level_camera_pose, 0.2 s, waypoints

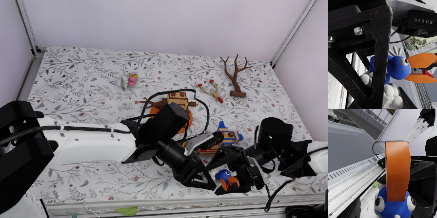R 211 529 221, -86 18 -47, -48 -59 65, 66. L 192 524 215, 84 36 -40, -4 -69 -72, 43. Camera 699, 12 77 63, 99 -15 0
R553632305414518453452441565066 L548631304584536460496431428043

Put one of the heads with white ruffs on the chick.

R551630306413516454455438564065 L548631304585536460495431428030
